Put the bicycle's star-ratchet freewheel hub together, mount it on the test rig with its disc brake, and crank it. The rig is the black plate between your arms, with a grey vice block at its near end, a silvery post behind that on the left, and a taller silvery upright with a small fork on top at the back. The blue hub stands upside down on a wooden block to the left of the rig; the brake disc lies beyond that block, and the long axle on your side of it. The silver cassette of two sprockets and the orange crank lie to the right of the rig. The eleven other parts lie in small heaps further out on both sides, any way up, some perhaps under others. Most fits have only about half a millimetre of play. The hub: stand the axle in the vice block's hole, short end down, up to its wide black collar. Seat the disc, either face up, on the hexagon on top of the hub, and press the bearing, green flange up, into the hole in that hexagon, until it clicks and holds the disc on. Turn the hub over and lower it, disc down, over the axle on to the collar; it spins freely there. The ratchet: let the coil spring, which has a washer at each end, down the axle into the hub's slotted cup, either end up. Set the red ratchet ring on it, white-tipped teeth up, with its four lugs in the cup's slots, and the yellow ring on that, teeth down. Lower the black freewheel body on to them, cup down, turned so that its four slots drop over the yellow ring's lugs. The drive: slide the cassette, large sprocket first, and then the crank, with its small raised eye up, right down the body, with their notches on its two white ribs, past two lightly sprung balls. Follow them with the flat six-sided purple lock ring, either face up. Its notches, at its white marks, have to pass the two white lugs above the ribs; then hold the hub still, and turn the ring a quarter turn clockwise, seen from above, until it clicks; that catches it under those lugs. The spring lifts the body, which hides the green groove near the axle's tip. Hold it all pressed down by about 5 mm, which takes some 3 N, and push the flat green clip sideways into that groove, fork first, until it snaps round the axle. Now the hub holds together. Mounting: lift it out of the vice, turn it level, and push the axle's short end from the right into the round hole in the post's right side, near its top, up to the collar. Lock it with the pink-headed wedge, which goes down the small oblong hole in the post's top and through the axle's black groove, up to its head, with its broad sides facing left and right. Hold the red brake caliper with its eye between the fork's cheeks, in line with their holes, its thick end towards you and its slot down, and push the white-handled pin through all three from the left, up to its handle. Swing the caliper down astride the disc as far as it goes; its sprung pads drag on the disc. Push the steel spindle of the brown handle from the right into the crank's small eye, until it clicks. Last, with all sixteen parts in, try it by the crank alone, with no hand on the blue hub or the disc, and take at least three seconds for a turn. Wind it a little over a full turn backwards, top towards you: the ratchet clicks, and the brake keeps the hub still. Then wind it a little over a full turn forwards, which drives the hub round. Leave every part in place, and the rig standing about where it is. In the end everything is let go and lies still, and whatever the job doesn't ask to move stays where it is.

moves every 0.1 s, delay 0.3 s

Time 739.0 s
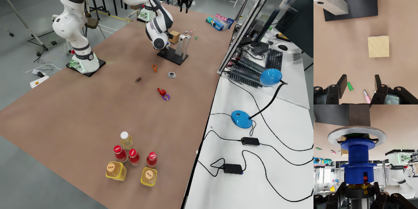C556 R528642534520528594402497521054e428540465 L570623590511599499422510561054e504521691

R499494500
R499494500501499500514
R499494500501500500515
R499495500501500500515
R499495500500500500508
R499494501
R499493501
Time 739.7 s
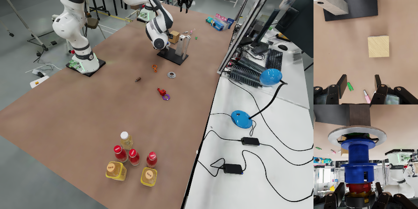C556 R528642534519527594402497521065e429540465 L570623590511599499422510561054e504521691

R499492501
R499493501
R499493501
R499494501
R498496501
R496495486500500501514
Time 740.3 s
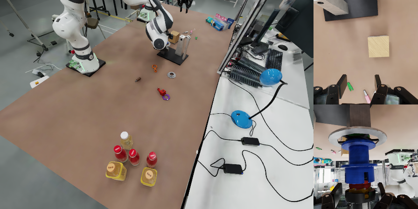C556 R529642534520527594402497521069e429540465 L570623590511599499422510561054e504521691

R493494471499500501514
R493494469499500501511
R494499460492500502500
R496504456486500503500
R497505465486501503500
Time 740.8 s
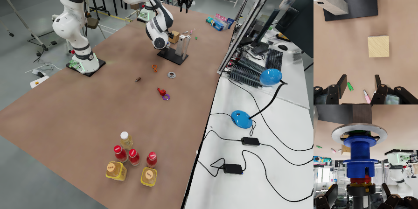C556 R528640531519528594402499520082e427539465 L570623590511599499422510561054e504521691

R502511465483501503500
R506519464481501503500
R506521469483501503500
R511523468482502502500
R515526466480501502500
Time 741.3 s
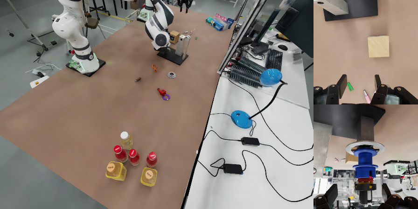C556 R528641517516542589402501518083e424537463 L570623590511599499422510561054e504521691

R514523472483501502500
R517523470482501502500
R518527467480501502500
R517525471483501502500
R519528469482500502500
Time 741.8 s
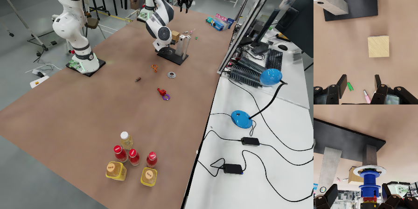C556 R529648505514561578401502516083e423536464 L570623590511599499422510561054e504521691

R520531466481500502500
R519529471483500502500
R520530469482500502500
R521532467481500502500
R520528471484500502500
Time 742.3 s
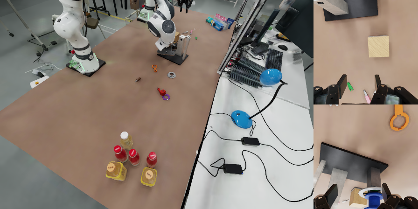C556 R532655493512578562401504514083e424537465 L570623590511599499422510561054e504521691

R521530470483500502500
R521532466481499502500
R520529471483499502500
R520530470482499502500
R521532467481499502500
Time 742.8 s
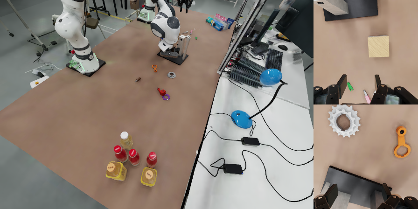C556 R535662481508590544401504511083e428540467 L570623590511599499422510561054e504521691

R520528471483499502500
R520529472484499502500
R519528474485499501500
R519527476485499501500
R517524481488499501500
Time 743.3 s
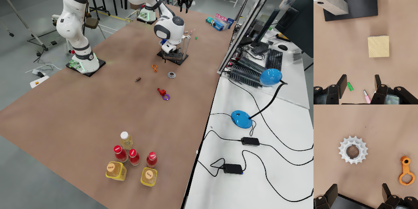C556 R538670469503597523400502507083e433545470 L570623590511599499422510561054e504521691

R515524487491499501500
R513523491493499500500
R511522493494499500500
R510521494494500500500
R510520495495500500500
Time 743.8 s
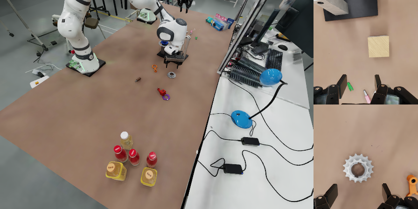C556 R541676462501600508400500505083e437550473 L570623590511599499422510561054e504521691

R510519496495500499500
R510519496496500499500
R509518496496500499500
R509515497497500499500
R509512498
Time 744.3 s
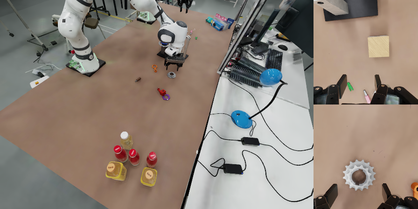C556 R542680460499600503400499505083e440553475 L570623590511599499422510561054e504521691

R508510499
R508509500
R507509500
R506509500
R504508500
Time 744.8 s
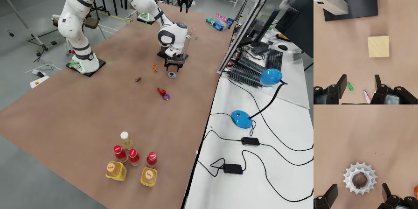C556 R543682459500600501400500505083e441555475 L570623590511599499422510561054e504521691

R503504500
hold
hold
R499497500
R498498500
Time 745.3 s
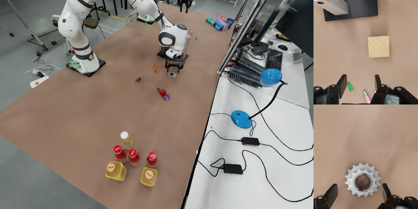C556 R544685459500600500400500505083e442557476 L570623590511599499422510561054e504521691

R497499500
R497499501
R497499501
R497499501
R497499501
R497499501
R494503499
R492506498
R492506497
R494508498
R497509498
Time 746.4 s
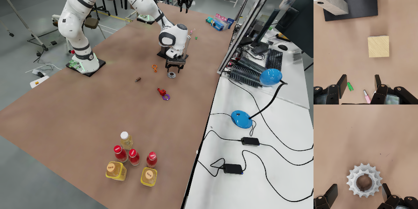C556 R545685458500600500400501505083e442557476 L570623590511599499422510561054e504521691

R499510499
R501512499
R502513500
R502515500
R503512501
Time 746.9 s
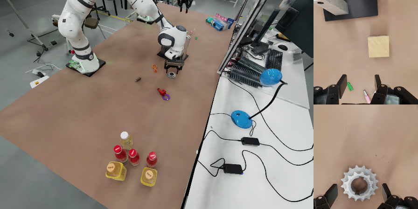C556 R542687458499600499400499505083e442557476 L570623590511599499422510561054e504521691

R503510501
R503507501
R504505501
R504504501501499499460
R504504501501499499460
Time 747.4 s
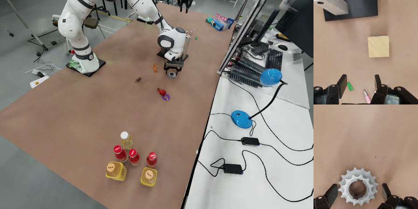C556 R542689457499600499400499505083e443558476 L570623590511599499422510561054e504521691

R503504501501499499460
R503504501501499499460
R502503500501500500460
R502503500501500500460
R501503500501499500460
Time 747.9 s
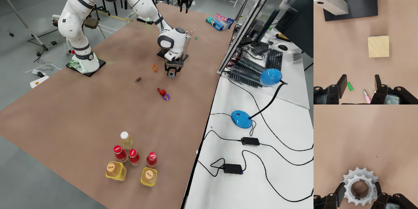C556 R542690458500600499400500505058e443559476 L570623590511599499422510561054e504521691

R501503501
R501503501
R501503501
R500503501
R500503501
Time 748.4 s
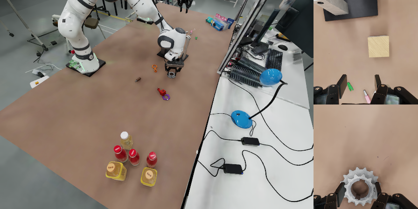C556 R543690458500600499400500504058e443559475 L570623590511599499422510561054e504521691

R500503501
R500503501
R500503501
R500503501
R500503501
R500503501
R501503501
R501503501
R501503501
R500503501
R501503501
R501503501
R501503501 L490500489501504494510
R501503501 L480500478502507488510
R501503501 L476500474502508486508
R501503501 L471501468502508483500
R501503501 L470501466502509482500
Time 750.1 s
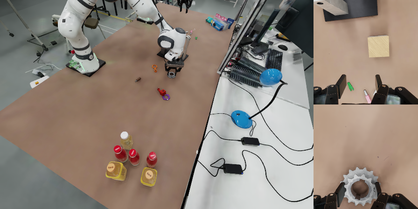C556 R543690458500600499400500504058e443559475 L569623590513599499423511563061e503521690

R501503501 L476502469502508484500
R500488503501501500490 L476503467502508483500
R500473505501502500490 L477504465503507483500
R499464506 L479504466503507483500
R496453515500504500490 L479503465504506483500
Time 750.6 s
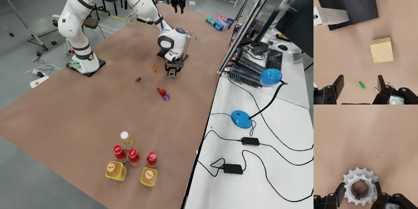C556 R543690458500600499400500504058e443558475 L557622580532595500435522573065e500521688

R491446524500505501490 L481501465504506483500
R486442531500507502490 L481500464505506483500
R483451526499506503490 L486499470504504486500
R479453525498507503490 L485500469505503486500
R476455523498507503490 L485499469505504485500
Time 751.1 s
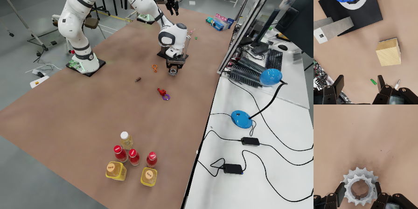C556 R546682462502600501400502505058e441556476 L548623571549587499449530580065e497522682

R475453525497508503490 L482499466506504484500
R476459519497507503490 L484500470505503486500
R475457520497507503490 L482501468505503486500
R475455521497507503490 L482501467506504485500
R474453523497507503490 L481501465506504484500
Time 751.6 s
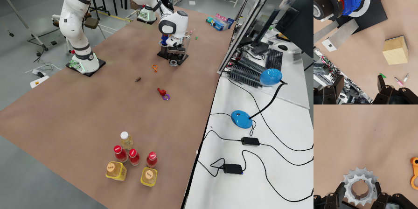C556 R545670474502600502401502510058e436549480 L540622563562578500460532586065e493525674

R476458518497506503490 L484501469505503486500
R475457519497507503490 L484503470504503487500e488520464
R475457519497508503490 L485503471505503487500e489522465
R475454522497508503490 L485504470505503487500
R477460517496507502490 L489505474504502490500
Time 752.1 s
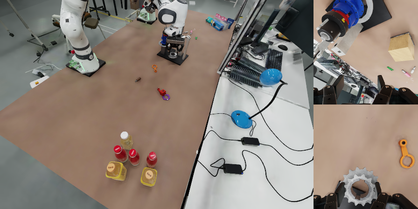C556 R543659484502600503401502515058e430544482 L533622555573568501470531590065e488529665

R477458518496507502490 L490507475503501491500
R478457519496507502490 L491508476503501491500
R477454522497508502490 L489507476504501490500
R480459516497507502490 L489507479503501491500
R481457517496507502490 L488509479503502491500
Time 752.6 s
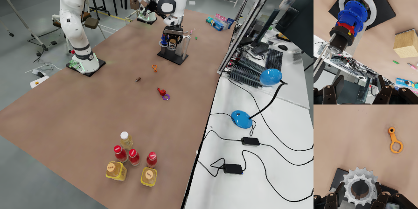C556 R539648495502600503402501520058e425540484 L527622549581559502477529593065e485534657

R482456517496508502490 L488510479504502491500
R483455519496508502490 L488510479504502490500
R483453523496508502490 L487513478505502489500
R482451524496508502490 L486515477505503489500
R484458518496508502490 L488515479505502490500
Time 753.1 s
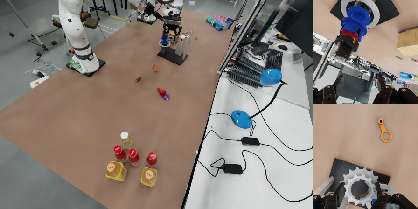C556 R536637505501600503403500525058e421537485 L524624544585552502481527594065e481539651

R484459519496508501490 L488516480505502490500
R484459521496508501490 L489517480506502490500
R484463517496508501490 L491515481505502491500
R483468524496508501490 L491518482506502490500
R482474528496509501490 L492519483506503490500
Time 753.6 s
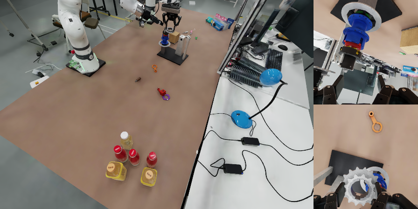C556 R534625517500600503405500530058e418535487 L520629541590543503486524596065e477546645

R483480526495508501490 L493518484506502490500
R485498520495508501490 L492521484507502489500
R488514513495509501490 L492524484508502488500
R492516503495508501490 L494519485506502490500
R495519497495506500490 L494522485506502489500
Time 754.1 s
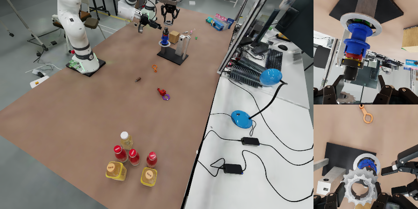C556 R530619530500600503406499535058e417535490 L518635538594534503489520597065e473554639

R497518493496505499490 L494524485507503487500
R496510492497504499490 L494526485508503486500
R495502492497504499490 L493529486509502486500
R495494493497504499490 L493530486509502486500
R495491493498504498490 L493529485508502486500
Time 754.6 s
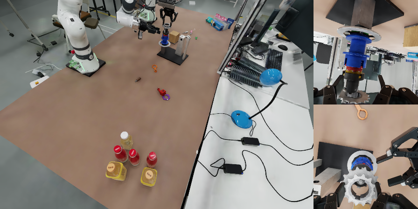C556 R529628534498600501408498539058e418537492 L516642536597524504493514599065e469564634

R494491493498504498490 L495521486506502489500
R494491493498504499490 L496519487506501490500
R493492493498503499490 L497516487505501491500
R493494495 L498514488505501491500
R494495496 L501512489504501492500
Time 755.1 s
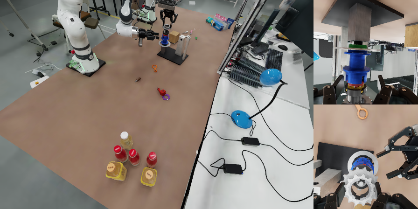C556 R529629533499600501408498540058e418537493 L515652535599511504495506600065e465578630

R496497498 L503510491504501493500
R499499499 L504508492503501494500
L505507492503501495500
R502501500 L505506492503501495500
R502501500 L504506493503501496500
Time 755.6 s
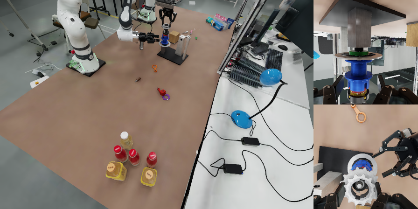C556 R527627532499600500409500542058e416536492 L516655533600504505495502600065e464586628

R502501501 L502506493502501497500
R502501501 L500505494502502497500
R502501501 L499505494502502498500
R502501501 L499505494502501498500
L499505495502501498500
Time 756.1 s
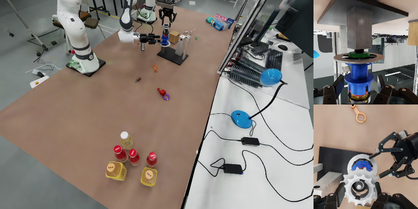C556 R527627532499600500409500542058e416535492 L518656533600502505495501600065e464589627

L499505495
L499504496
L499502498
hold
L499498500
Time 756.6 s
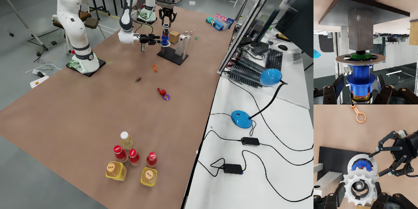C556 R527627532499600500409500542058e416535492 L518657532600500504496500600065e464590627

L499497500
L500498500
hold
hold
hold
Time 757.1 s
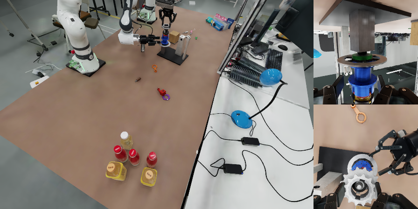C556 R527627532499600499409500542058e416536492 L518657531600499504496500600065e464593627

hold
hold
hold
hold
hold
hold
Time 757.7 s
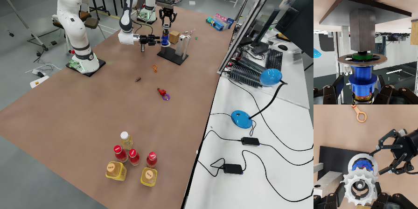C556 R528627532500600499409500542058e416536492 L518657531600499504496500600065e464592627

L510500502
L518500503
L523501503500500501500
L523502502
L522502500499501503500
L519501499499502504500
L516500499498502503500
L513500499498502503500
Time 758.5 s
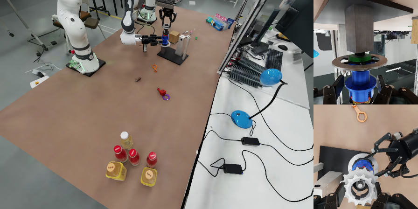C556 R528627532500600499409500542058e416536492 L523657532600497505495498600065e465592626

L511501500498502503500
L511502499498502503500
L512502499498502503500
L510502499498502502500
L508502499498502502500
